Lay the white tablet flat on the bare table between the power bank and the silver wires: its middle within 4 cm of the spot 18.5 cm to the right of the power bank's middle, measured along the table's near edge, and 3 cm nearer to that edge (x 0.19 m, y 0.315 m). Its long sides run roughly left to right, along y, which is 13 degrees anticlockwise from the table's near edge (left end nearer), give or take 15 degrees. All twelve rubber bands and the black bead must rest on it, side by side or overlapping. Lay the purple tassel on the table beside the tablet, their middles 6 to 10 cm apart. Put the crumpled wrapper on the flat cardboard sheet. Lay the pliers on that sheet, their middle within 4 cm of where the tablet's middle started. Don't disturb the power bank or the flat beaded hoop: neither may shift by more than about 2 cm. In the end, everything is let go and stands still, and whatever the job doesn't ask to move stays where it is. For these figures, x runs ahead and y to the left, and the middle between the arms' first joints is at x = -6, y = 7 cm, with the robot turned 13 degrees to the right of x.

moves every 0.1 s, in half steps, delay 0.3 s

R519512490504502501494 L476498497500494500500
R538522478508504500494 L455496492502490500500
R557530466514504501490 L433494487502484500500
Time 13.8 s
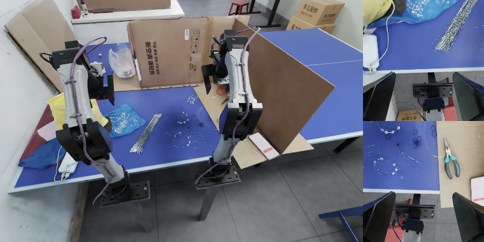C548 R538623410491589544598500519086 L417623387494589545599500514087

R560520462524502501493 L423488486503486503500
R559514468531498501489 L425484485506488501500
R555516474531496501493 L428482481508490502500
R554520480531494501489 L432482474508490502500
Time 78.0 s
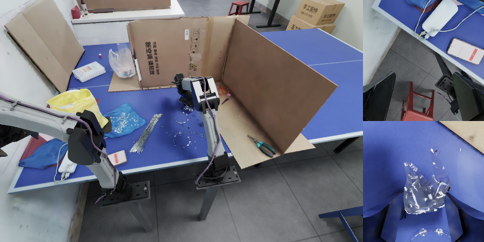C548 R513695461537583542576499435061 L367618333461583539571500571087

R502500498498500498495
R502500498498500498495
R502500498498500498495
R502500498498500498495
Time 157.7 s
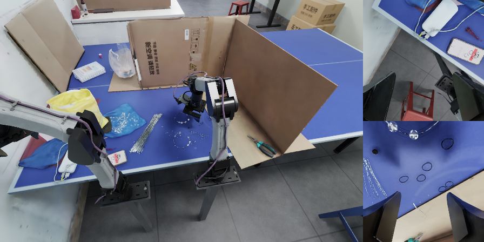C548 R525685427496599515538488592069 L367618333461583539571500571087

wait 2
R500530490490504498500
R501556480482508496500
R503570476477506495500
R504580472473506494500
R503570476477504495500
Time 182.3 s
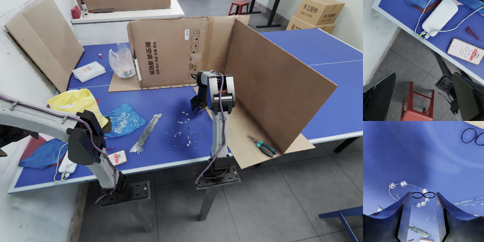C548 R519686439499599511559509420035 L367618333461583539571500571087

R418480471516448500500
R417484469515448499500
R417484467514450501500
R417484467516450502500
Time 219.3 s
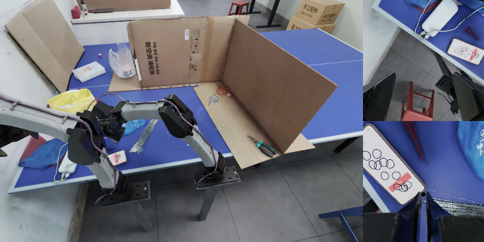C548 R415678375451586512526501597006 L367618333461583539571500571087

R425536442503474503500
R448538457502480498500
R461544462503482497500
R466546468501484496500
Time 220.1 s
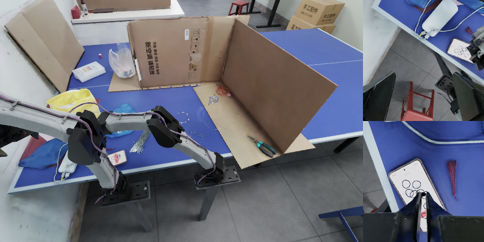C548 R396679361443582504506500600006 L367618333461583539571500571087

R484548482501490494500
R488550483502492492500
R486552482502492492500
R486550482501492494500
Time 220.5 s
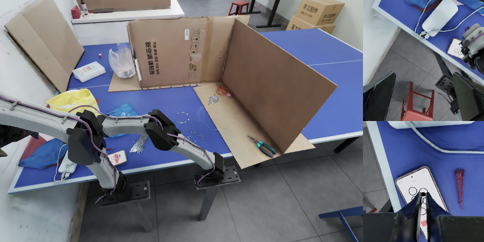C548 R393681358443582502502500600006 L367618333461583539571500571087

R488548483501492494500
R491544488501492494500
R490540490501494494500
R492538492501494494500
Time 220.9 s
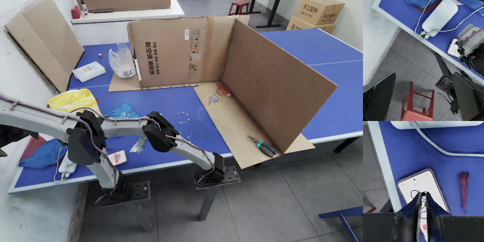C548 R392683356444583501501500600006 L367618333461583539571500571087

R492538492501494496500
R494540490501494496500
R494540490501496494500
R494536492
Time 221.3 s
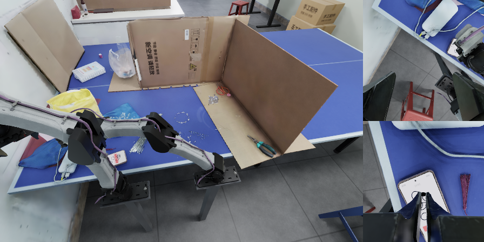C548 R392683356444583500500500600006 L367618333461583539571500571087

R495524495
R498506498
R499490504
R499490504
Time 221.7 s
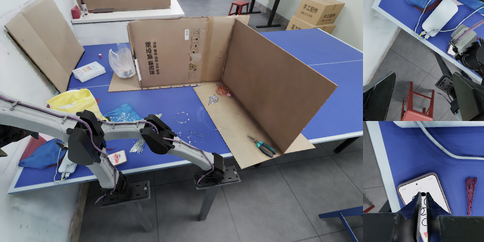C548 R391688355446584499498500600006 L367618333461583539571500571087

R499490504
R499490504
R499490504
R499490504
R499490504
R499490504
R498492502
R500504502500500500500
R502516502498500498500
R503522503
R504528501499500496500
R504530501
R506534501499500494500
R506534501499500494500
R506534501499500494500
R506534501499500494514
R506534501499500494510
R506534501499500494506
R504528501
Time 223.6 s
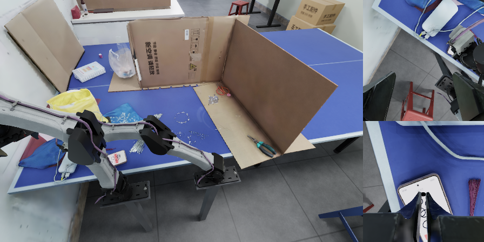C548 R391689354446584499497499600008 L367618333461583539571500571087

R502518500
R500504500
hold
R498488500500500502500
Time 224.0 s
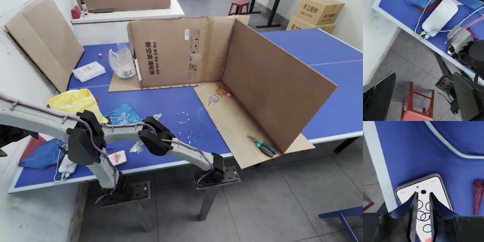C548 R392693354449586499497500600016 L367618333461583539571500571087

R496470501501500506500
R492444500502500511534
R489416502502500517534
R487388501503500521540
R485360503504500528538
R485338503503500531528
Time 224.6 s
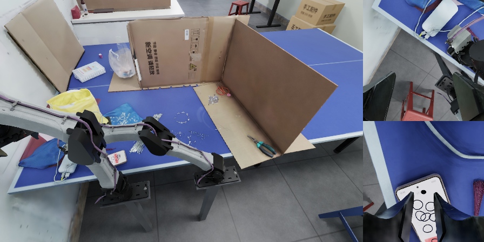C548 R392693354449586499497500600039 L367618333461583539571500571087

R487354503503500530510
R492358500504500528500
R496392499501500521500
R498414500502500517500
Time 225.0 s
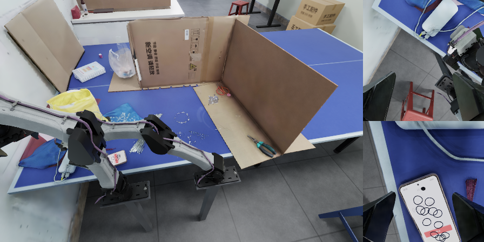C548 R390684354444583499497499600086 L367618333461583539571500571087

R498428500501500515500
R498428500501500515500
R498428500501500515500
R498428500501500515500
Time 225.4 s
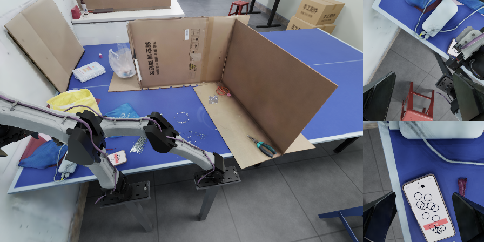C548 R390678354440580500497498600086 L367618333461583539571500571087

R498434498501500513500
R498448500502500511500
R498474498
hold
R500512500
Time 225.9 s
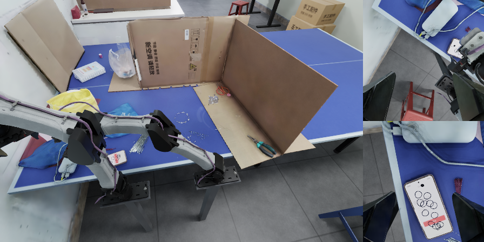C548 R389670354436577500497497600086 L367618333461583539571500571087

R500512502
R498510502
R498508502
R498508500
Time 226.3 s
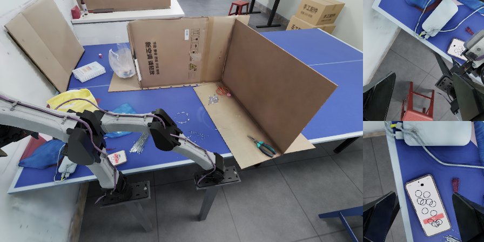C548 R390668354435576501497497600086 L367618333461583539571500571087

R498508500
R500508502
R500508502
R500508500
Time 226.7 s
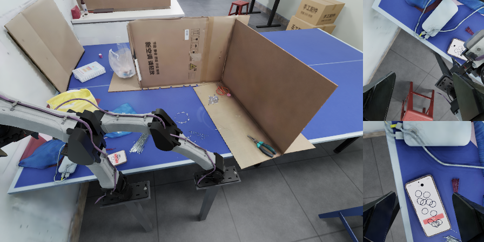C548 R389668354435576501497497600086 L367618333461583539571500571087

R500508500
R500508500
R500508502
R500508500
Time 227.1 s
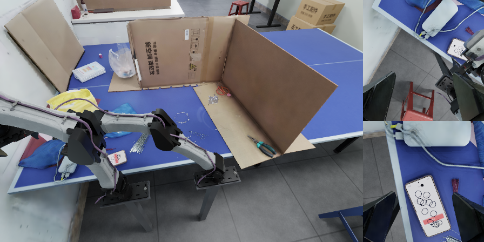C548 R389667354434575501497497600086 L367618333461583539571500571087

R500508500
R500508500
R500508500
R500508500
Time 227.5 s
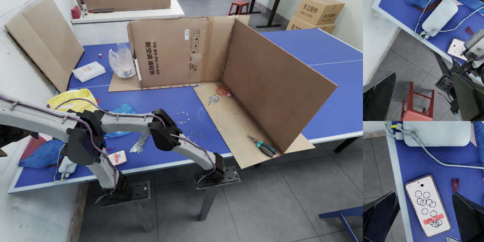C548 R389667354434575501497497600086 L367618333461583539571500571087

R500508500
R500508502
done
